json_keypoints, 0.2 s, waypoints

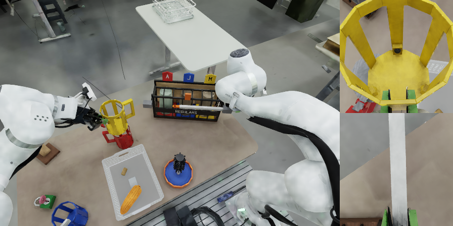R 392 -525 186, -13 -22 -97, -85 52 0, 14. L 528 94 316, 9 -61 -79, -99 -15 1, 17. Camera 21 49 943, 53 -27 -80, -45 -89 0
{"right": {"points": [408.0, -497.7, 301.7, 406.7, -533.6, 185.9, 377.3, -515.7, 185.8]}, "left": {"points": [517.6, 167.4, 410.2, 509.9, 91.5, 315.8, 546.2, 97.1, 315.4]}}

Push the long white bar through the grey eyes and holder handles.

{"right": {"points": [409.7, -496.5, 301.8, 404.2, -529.8, 186.0, 383.2, -516.9, 185.9]}, "left": {"points": [497.6, 134.1, 407.8, 510.4, 60.5, 313.3, 529.8, 66.8, 313.2]}}
